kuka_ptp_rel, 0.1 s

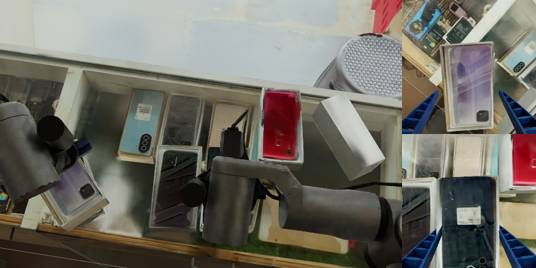R joints -81 -45 65 -113 -62 93 -5, 394 -61 58, 34 -1 -94, 0 -100 1, 84. L joints -89 81 -68 -116 88 89 -5, 384 270 133, 21 17 -96, 62 -78 -1, 100. Camera 143 -24 958, 37 2 -93, 7 -100 0

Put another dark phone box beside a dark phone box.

R: PTP_REL {A1 0.35, A2 0.10, A3 0.39, A4 0.09, A5 0.53, A6 -0.40, A7 0.04}
R: GRIP(67.1)
L: PTP_REL {A1 0.91, A2 -0.45, A3 -0.86, A4 -0.50, A5 -1.44, A6 -0.61, A7 -1.46}
L: GRIP(100.7)
